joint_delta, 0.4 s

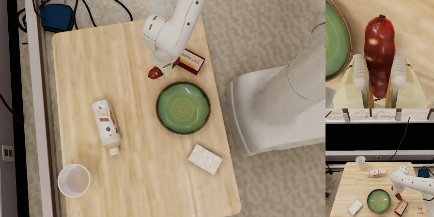R joints -28 40 63 102 -44 66 -153, 434 -157 86, 0 0 -100, 43 -90 0, 44. Camera 503 197 1048, -4 -21 -98, -98 18 0

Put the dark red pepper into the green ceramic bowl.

R533492539543493498585478
